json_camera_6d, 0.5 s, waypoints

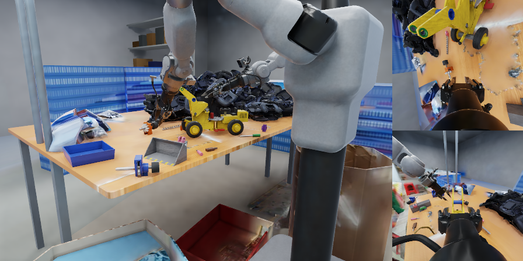R 42 -162 1179, -90 42 -10, -22 -24 95, 73. L -164 -40 1091, -36 68 64, 49 72 -50, 34. Camera 295, 0 -97 -23
{"right": {"position": [0.042, -0.162, 1.179], "rotation": [-0.376, -0.873, -0.310, -0.222, -0.240, 0.945], "gripper": 0.073}, "left": {"position": [-0.164, -0.040, 1.091], "rotation": [0.795, -0.134, 0.592, 0.490, 0.718, -0.495], "gripper": 0.034}}

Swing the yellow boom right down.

{"right": {"position": [0.039, -0.141, 1.182], "rotation": [-0.233, -0.935, -0.268, -0.213, -0.220, 0.952], "gripper": 0.074}, "left": {"position": [-0.165, -0.038, 1.089], "rotation": [0.794, -0.132, 0.593, 0.489, 0.717, -0.496], "gripper": 0.034}}
